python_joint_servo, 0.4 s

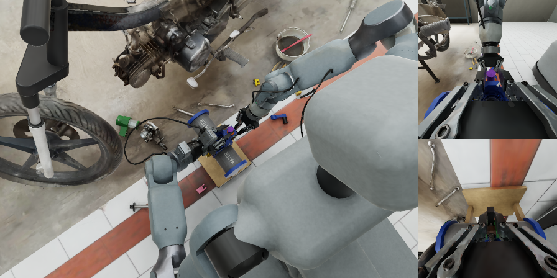R joints -4 46 -84 95 -147 16 18, 288 -45 115, -5 52 -85, -100 -6 2, 16. L joints 72 -59 -10 -94 -8 -7 63, 288 -8 241, 6 -94 -34, -100 -7 2, 27. Camera 48 229 1376, 21 -13 -97, -53 -84 0
right.servo_j([-0.078, 0.800, -1.471, 1.665, -2.562, 0.276, 0.321])
right.gripper.move(0.016)
left.servo_j([1.256, -1.032, -0.178, -1.632, -0.132, -0.128, 1.092])
left.gripper.move(0.027)

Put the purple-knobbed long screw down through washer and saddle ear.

right.servo_j([-0.134, 0.757, -1.456, 1.571, -2.556, 0.012, 0.361])
right.gripper.move(0.012)
left.gripper.move(0.026)
